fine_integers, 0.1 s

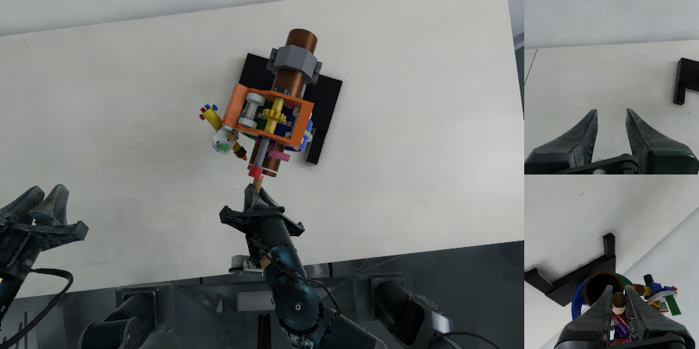R 273 4 201, 69 26 -67, 28 76 58, 15. L 291 316 292, 74 3 -67, 4 -100 -1, 34. Camera 296 -17 696, 2 1 -100, -5 -100 -1
27316,392,20066,6540,23071,6278,1511,29115,31598,29159,-28535,-464,-12631,3429

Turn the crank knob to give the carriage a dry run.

27485,789,20153,6384,22999,6443,0,29102,31607,29149,-28539,-487,-12645,3440
